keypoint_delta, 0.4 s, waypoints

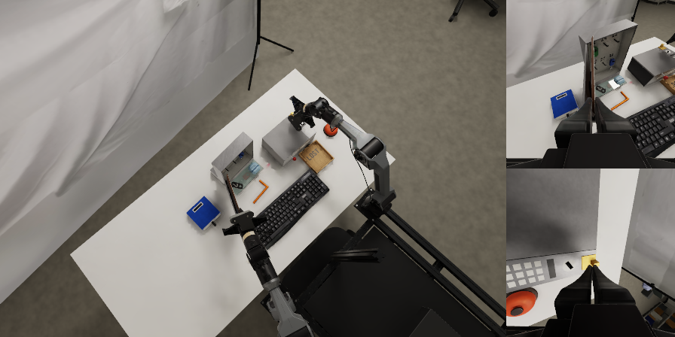R 184 1292 639, -29 90 32, -61 -44 66, 0. L -61 1160 167, -31 63 72, 94 7 34, 4. Camera 1434, -1 96 28, 100 1 0

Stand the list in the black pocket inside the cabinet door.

R500500500500500500500500500 L504511491494500498502500501
